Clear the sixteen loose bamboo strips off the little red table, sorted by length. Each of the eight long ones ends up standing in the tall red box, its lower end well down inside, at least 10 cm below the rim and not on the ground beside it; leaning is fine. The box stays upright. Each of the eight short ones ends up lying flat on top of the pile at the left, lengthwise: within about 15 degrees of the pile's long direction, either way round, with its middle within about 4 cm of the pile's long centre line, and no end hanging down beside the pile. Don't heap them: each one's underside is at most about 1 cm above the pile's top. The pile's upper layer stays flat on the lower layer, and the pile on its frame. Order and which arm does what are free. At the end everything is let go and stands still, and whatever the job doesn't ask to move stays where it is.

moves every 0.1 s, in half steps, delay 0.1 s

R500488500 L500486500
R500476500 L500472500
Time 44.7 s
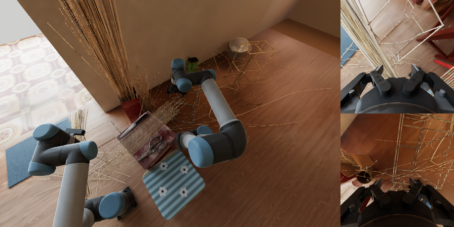C558 R511692406499600498599501490085 L372693304501600498600499490085

R498442496497504499500 L502438506510504493500
R495414493497508499500 L504408509519508488500
R489378483492522497500 L506384519536518478500
R483350475490536496500 L509370527554526469500
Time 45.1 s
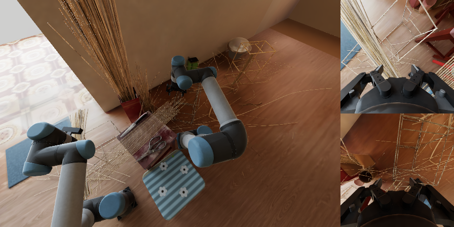C558 R511686406499600498599501488085 L372687305503600501599497489085

R474342459482554494500 L510376533566532461500
R467342447479568491500 L511382537575536455500
R463360433475578491500 L510396539580538453500
R462376425475584491500 L511406541584538452500
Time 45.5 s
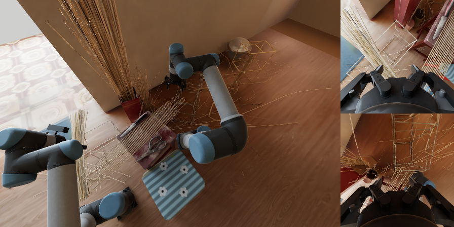C558 R508667402500600492595497469085 L373673308520595524596486475085

R466404419475578491500 L511418541584538452500
R471426417477572492500 L509424542586538451500
R480452426482554494500 L507436538581536455500
R487470434488538497500 L507446536577534457500
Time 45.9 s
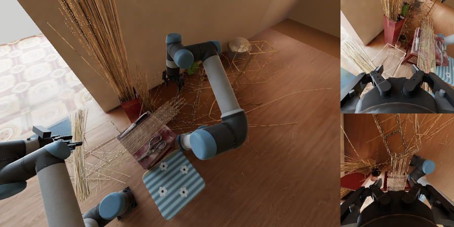C558 R504655392499598482580490441085 L375662314544576548586479453085

R493484453492522497500 L505460528563526465500
R496492469495512498500 L502472521548520471500
R499496481497506499500 L501484513531512480500
R500498489 L500492506517506489500
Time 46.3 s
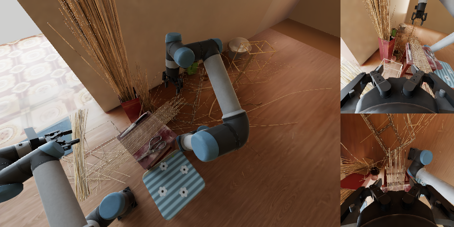C558 R503652386498598478572486432085 L376656317561552560576482438085

R500498494 L502500504508504492500
L501504502
L500506500
L500506500
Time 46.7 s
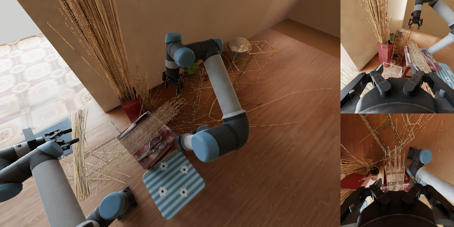C558 R503652386498598478571486431085 L376655318564546561574483435085

L499504498
hold
hold
hold
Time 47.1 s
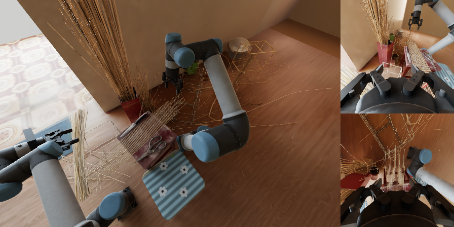C558 R503652385498597478571486431085 L376656318565546561574482435085

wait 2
R502512506
R505522511
R511556521503498497500
R518586532503498492500
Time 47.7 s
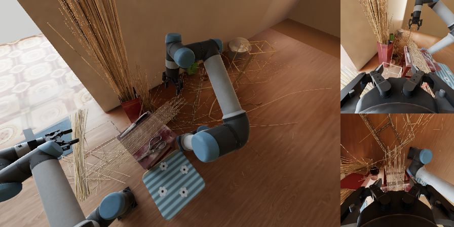C558 R503652386498598478571486431085 L376656318565546561574482435085

R524626537506498484500
R531658541508496477500
R532668534509496475500
R533670527509496475500
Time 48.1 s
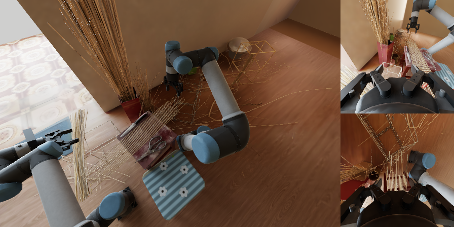C558 R505663389502598480571485431085 L376656318565546561574482435085

R531644513507498480500
R529618501505498485500
R531580487502500490500
R534550477
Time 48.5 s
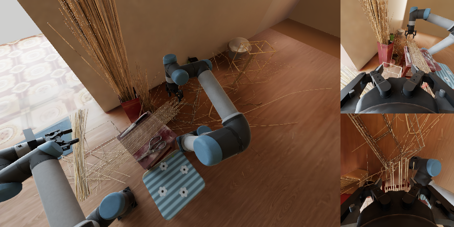C558 R509683393512598484570480432085 L376656318565546561574482435085

R528528475491500493500
R525514476482502493500
R511502485462506488500
R501496493447508483500
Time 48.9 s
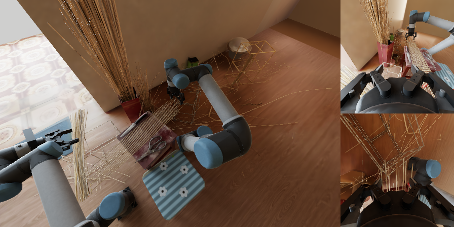C558 R512687390514597483570478432085 L376656318565546561574482435085

R492492501429516476485
R486492508413520469485
R487496510407528465470
R487500510404532462470
